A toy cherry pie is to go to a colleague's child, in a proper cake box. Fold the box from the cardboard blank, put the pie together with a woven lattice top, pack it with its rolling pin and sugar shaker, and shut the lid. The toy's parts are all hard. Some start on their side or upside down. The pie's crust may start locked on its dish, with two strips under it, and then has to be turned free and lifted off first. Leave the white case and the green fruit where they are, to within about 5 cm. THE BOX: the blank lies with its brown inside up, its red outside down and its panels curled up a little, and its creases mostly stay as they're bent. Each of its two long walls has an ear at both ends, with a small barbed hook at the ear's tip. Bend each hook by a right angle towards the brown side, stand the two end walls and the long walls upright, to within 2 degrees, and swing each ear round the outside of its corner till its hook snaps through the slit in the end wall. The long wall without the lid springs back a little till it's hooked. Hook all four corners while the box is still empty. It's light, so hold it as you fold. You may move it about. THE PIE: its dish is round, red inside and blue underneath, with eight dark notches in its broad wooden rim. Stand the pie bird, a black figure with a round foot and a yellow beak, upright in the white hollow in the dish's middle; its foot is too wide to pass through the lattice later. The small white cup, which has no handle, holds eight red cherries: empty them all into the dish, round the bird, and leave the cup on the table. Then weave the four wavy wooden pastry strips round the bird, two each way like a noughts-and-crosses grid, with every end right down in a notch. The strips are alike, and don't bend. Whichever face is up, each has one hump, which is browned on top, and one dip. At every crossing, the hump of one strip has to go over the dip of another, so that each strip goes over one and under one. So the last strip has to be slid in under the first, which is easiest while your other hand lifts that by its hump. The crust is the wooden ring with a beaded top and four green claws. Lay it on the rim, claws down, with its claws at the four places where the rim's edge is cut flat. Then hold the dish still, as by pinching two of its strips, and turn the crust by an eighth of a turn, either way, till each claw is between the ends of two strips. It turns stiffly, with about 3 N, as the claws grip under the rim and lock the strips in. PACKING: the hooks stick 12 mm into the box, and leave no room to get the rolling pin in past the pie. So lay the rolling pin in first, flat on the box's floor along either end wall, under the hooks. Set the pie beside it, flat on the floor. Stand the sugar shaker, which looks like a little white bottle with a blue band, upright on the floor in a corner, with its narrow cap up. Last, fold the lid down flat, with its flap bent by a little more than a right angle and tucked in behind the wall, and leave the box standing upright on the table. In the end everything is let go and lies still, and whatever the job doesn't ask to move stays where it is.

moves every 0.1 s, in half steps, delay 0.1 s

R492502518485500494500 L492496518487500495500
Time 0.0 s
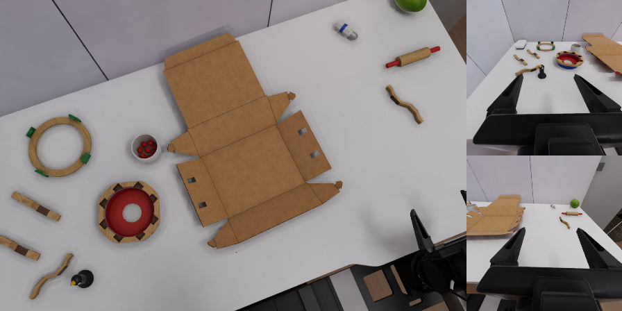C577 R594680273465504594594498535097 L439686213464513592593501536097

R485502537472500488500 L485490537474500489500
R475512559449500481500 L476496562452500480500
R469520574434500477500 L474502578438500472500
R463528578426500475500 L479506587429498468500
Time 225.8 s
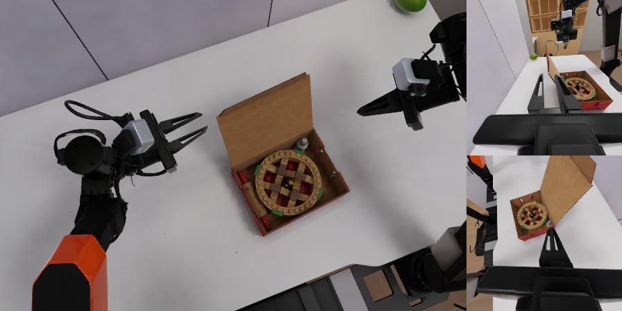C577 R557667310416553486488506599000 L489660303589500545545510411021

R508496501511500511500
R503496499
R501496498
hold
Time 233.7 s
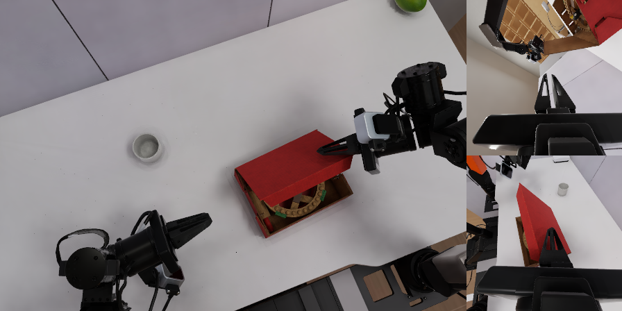C577 R539671291412547489487499599000 L491667263589500545466566567007

R529560445
R523566455
R520572463
R516566472
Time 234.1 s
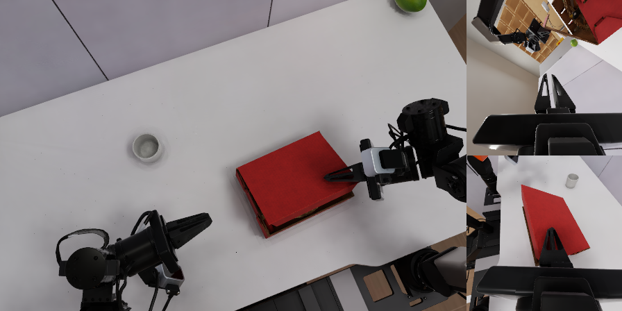C577 R543682282412546490487497599000 L491667263589500545466566567007

R511560479
R505548487
R505540489494500498500
R505530493494500498500
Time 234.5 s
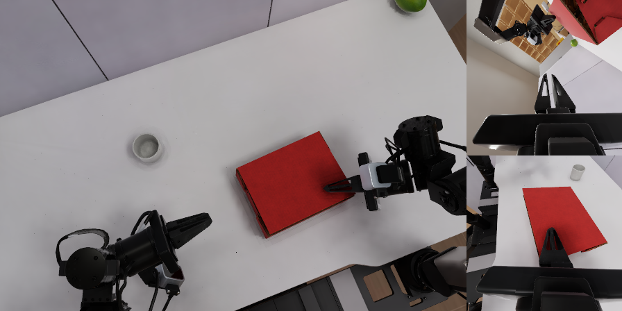C577 R545691279411546491487496599000 L491667263589500545466566567007

R505524493493500497500
R504516495495500496500
R503512497495502496500
R502510496
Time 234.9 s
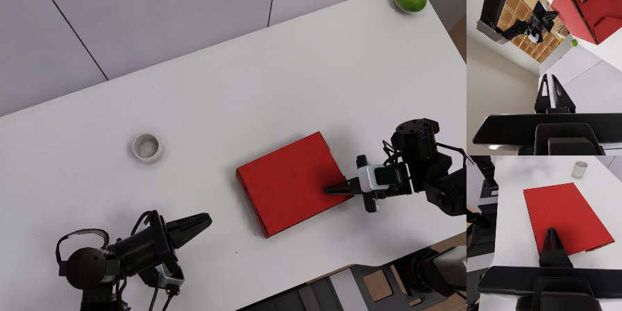C577 R545693279411545490487497599000 L491667263589500545466566567007

R502510496
R503510497
R501506498
R501506498
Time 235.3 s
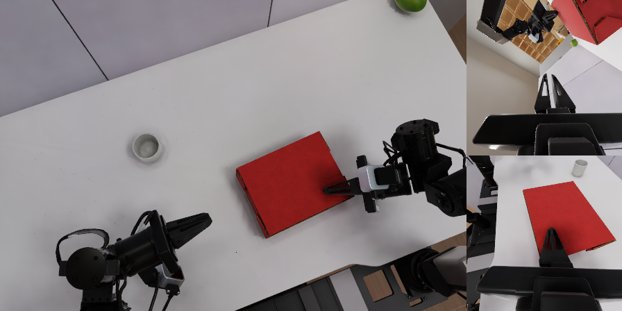C577 R545694279412546490487497599000 L491667263589500545466566567007

R501504498
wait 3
R503488499
R503474499
R528444505502500501525
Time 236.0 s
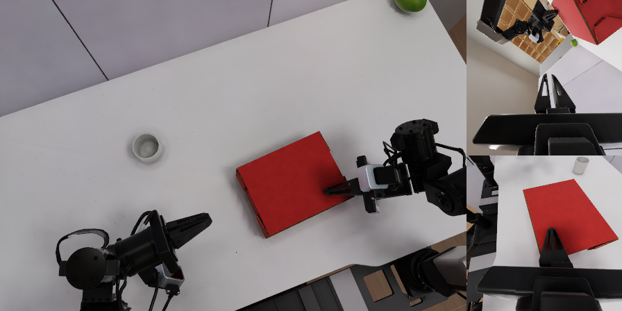C577 R546694278413547489488501599000 L491667263589500545466566567007

R551418513507498505525
R558406522508502508532
R558412522506504507517
R542434520505504504508
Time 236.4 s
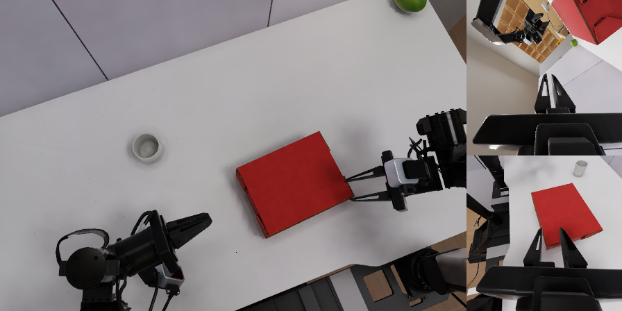C577 R556683278413548487486501599035 L491667263589500545466566567007

R527454518503504503500
R512474514505502504500
R502486512503504503500
R499490508505502504500
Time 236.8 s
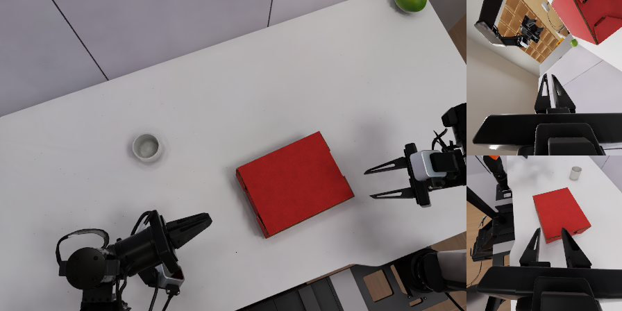C577 R561676279413548488487502599039 L491667263589500545466566567007

R499488508507500503500
R499488508507500503500
R499490508507500503500
R498492506506500502500
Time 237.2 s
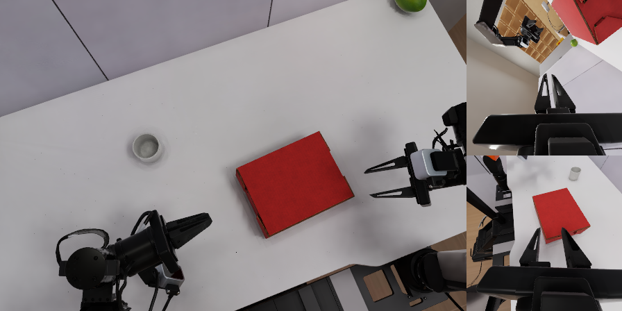C577 R561676279413548488487502599039 L491667263589500545466566567007

R498494504
R499496502
hold
hold
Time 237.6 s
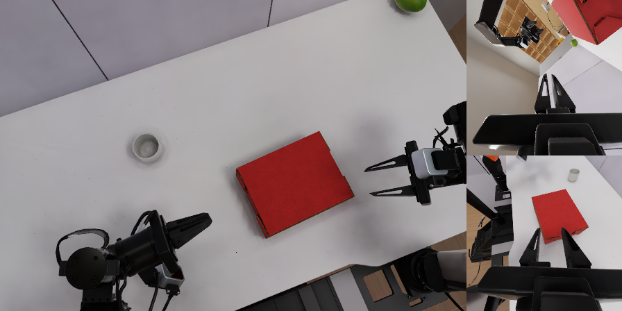C577 R561675280413547489487501599039 L491667263589500545466566567007

hold
L500500500500500500537
L500500500500500500537
L500500500500500500524
L500500500500500500505
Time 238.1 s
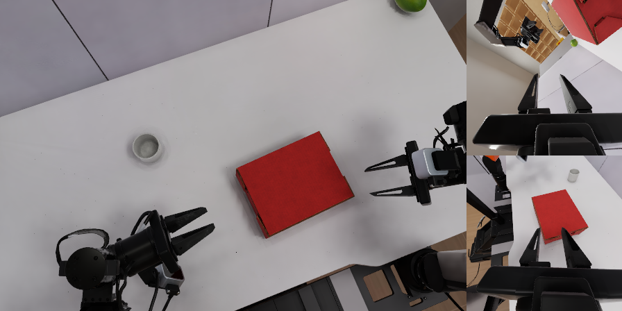C577 R561675280413547489487501599039 L491667263589500545466566567042

hold
hold
hold
hold
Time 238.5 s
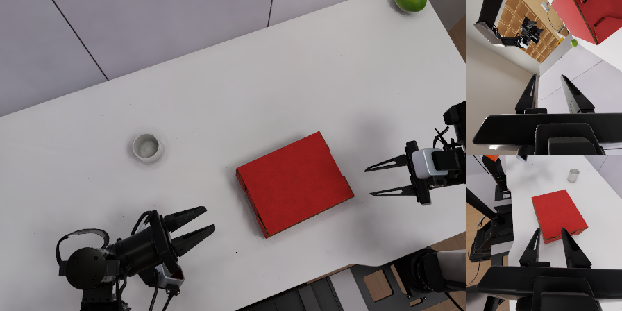C577 R561675280413547489487500599039 L491667263589500545466566567044

hold
hold
hold
hold
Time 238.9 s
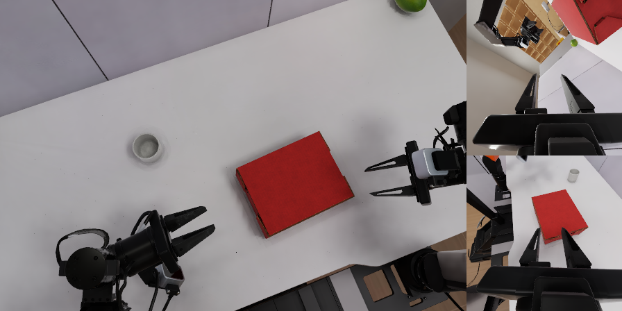C577 R561675280413547489487500599039 L491667263589500545466566567044

hold
hold
hold
hold
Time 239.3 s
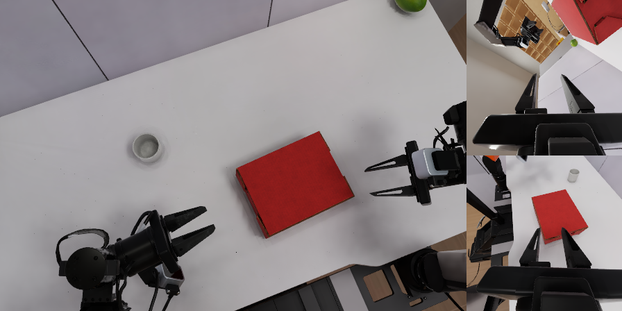C577 R561675280413547489487500599039 L491667263589500545466566567044

done
